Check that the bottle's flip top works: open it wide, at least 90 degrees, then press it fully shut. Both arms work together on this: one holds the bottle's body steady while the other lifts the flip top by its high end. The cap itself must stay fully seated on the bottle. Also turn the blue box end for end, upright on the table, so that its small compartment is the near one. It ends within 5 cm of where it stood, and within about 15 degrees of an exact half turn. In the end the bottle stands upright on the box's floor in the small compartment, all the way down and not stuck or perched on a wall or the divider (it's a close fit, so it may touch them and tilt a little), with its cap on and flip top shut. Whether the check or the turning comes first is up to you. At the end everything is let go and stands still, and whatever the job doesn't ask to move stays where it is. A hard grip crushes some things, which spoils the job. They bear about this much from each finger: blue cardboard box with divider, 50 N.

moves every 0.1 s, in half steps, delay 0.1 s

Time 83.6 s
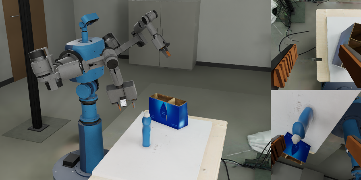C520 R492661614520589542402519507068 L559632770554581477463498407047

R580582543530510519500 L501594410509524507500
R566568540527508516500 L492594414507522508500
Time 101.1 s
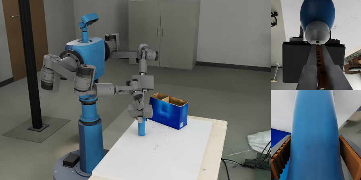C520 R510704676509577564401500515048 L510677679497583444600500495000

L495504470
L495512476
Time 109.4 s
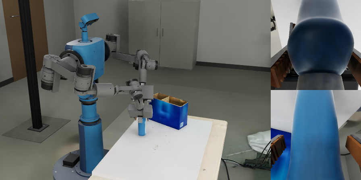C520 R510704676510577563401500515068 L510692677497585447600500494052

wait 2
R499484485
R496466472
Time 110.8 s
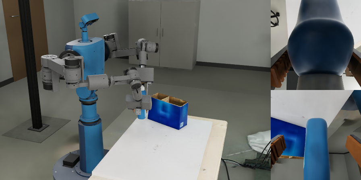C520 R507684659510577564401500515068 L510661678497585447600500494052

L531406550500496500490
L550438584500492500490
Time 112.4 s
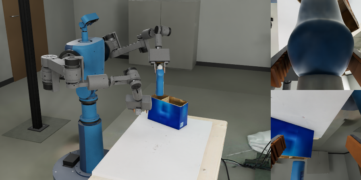C520 R507684659510577564401500515068 L540647730503585447600500507052

L497520499
L495540498
L497554499
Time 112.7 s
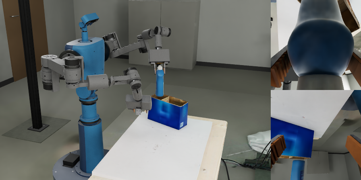C520 R507684659510577564401500515068 L540650730503585447600500506052

L500562500
L500584500
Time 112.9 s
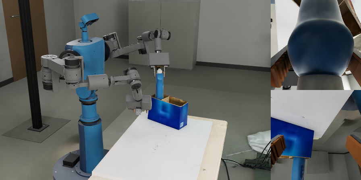C520 R507684659510577564401500515068 L540656729504585447600500506052

L500602500
L501598502
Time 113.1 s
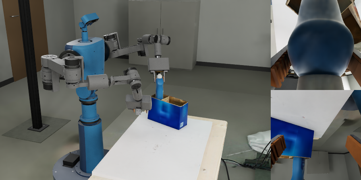C520 R507684659510577564401500515068 L540666729504585447600500507052

L501588502
L500570500
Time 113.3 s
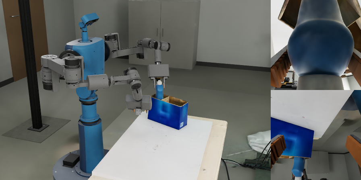C520 R507684659510577564401500515068 L540676730504585447600500507052

L500554500
L498540501
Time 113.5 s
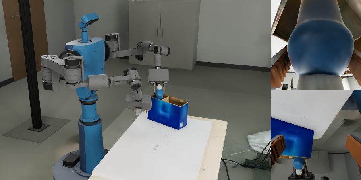C520 R507684659510577564401500515068 L540683730504585447600500507052

L500532500
L500518500
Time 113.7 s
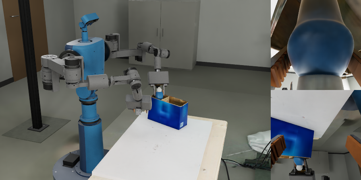C520 R507684659510577564401500515068 L540687730504585447600500507052

L500506500
hold
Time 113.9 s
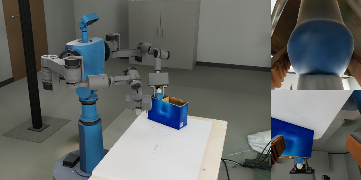C520 R507684659510577564401500515068 L540688730503585447600500507052

hold
L500502500
L500504500
hold
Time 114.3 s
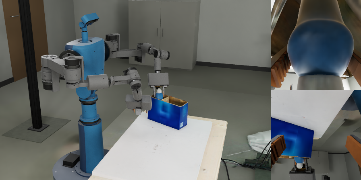C520 R507684659510577564401500515068 L540689730504585447600500507052

L500504500
L500504500
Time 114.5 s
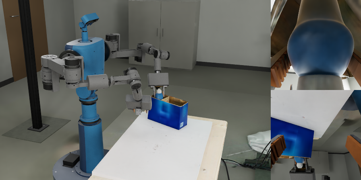C520 R507684659510577564401500515068 L540689730504585447600500507052

hold
L500504500
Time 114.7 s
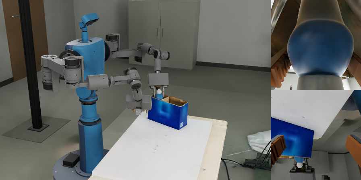C520 R507684659510577564401500515068 L540689730503585447600500507052

L500504500
L500504500
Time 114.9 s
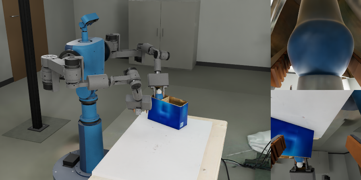C520 R507684659510577564401500515068 L540690730504585447600500507052

L500506500
hold
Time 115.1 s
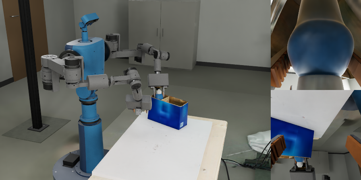C520 R507684659510577564401500515068 L540690730504585447600500507052

L500502500
L500504500
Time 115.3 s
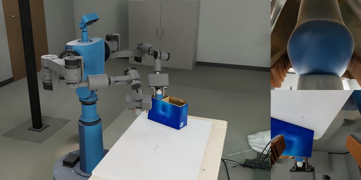C520 R507684659510577564401500515068 L540690730504585447600500507052

hold
L500502500
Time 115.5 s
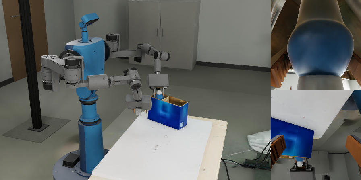C520 R507684659510577564401500515068 L540691730504585447600500507052

L500504500
L500506500
L500504500
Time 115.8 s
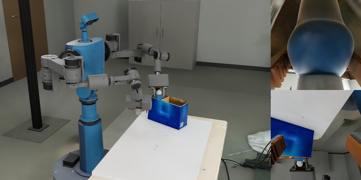C520 R507684659510577564401500515068 L540691730504585447600500507052

L500500500
hold
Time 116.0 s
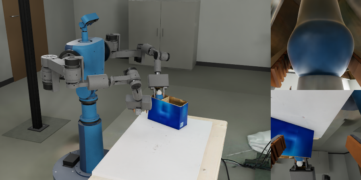C520 R507684659510577564401500515068 L540691729504585447600500507052

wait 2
L500500500500500500514
L500500500500500500509
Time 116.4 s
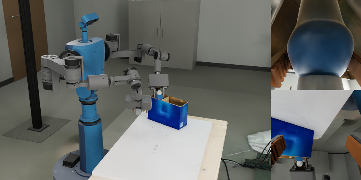C520 R507684659510577564401500515068 L540691729504585447600500507056

hold
hold
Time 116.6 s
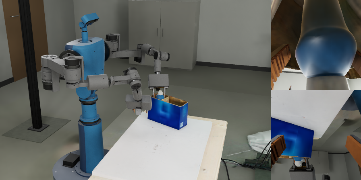C520 R507684659510577564401500515068 L540691729504584446600500507062

hold
hold
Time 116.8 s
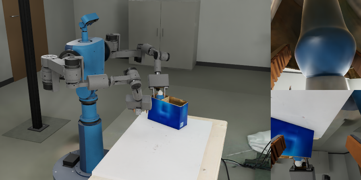C520 R507684659510577564401500515068 L540691729504584446600500507061

hold
L500480506
L500458513
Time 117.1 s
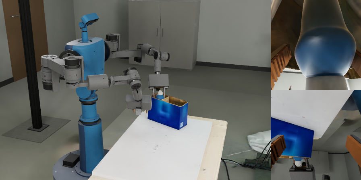C520 R507684659510577564401500515068 L540690729504584447600500507061

L500442517
L500436517
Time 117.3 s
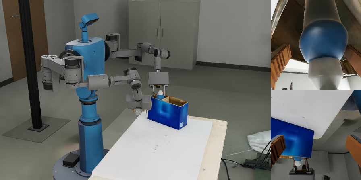C520 R507684659510577564401500515068 L540685731504585447600500507061

L499422522
L499412526
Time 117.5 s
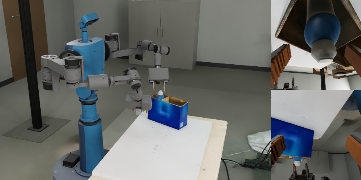C520 R507684659510577564401500515068 L540678733504585447600500506061

L500422523
L499428520
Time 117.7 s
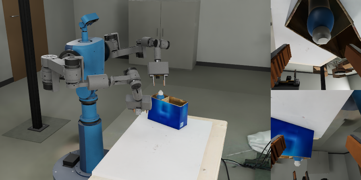C520 R507684659510577564401500515068 L540669736504585447600500506061

L499448515
L502468510
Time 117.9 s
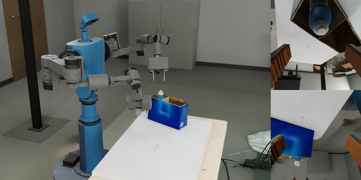C520 R507684659510577564401500515068 L540662737504584447600499506061

L500484504
L500494500
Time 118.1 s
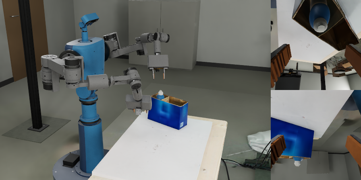C520 R507684659510577564401500515068 L540659738504585447600500506061

hold
hold
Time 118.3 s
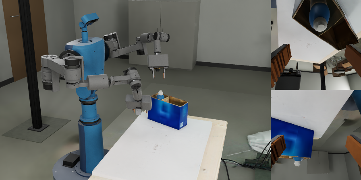C520 R507684659510577564401500515068 L540659738504584447600500507061

hold
hold
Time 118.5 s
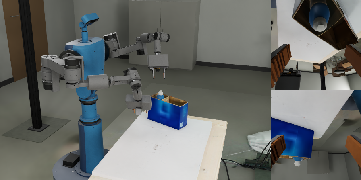C520 R507684659510577564401500515068 L540659738504584447600500507061

hold
hold
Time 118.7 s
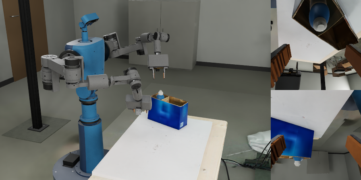C520 R507684659510577564401500515068 L540659738504584447600500507061

hold
hold
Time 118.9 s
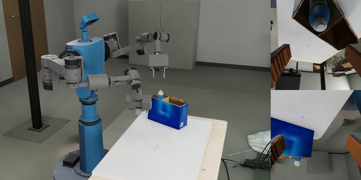C520 R507684659510577564401500515068 L540659738504584447600500507061

hold
hold
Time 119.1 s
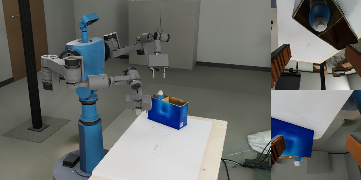C520 R507684659510577564401500515068 L540659738504584447600500507061

hold
hold
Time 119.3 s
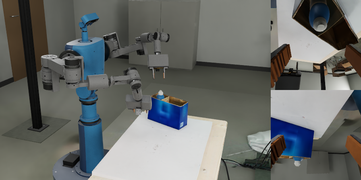C520 R507684659510577564401500515068 L540659738504584447600500507061

done
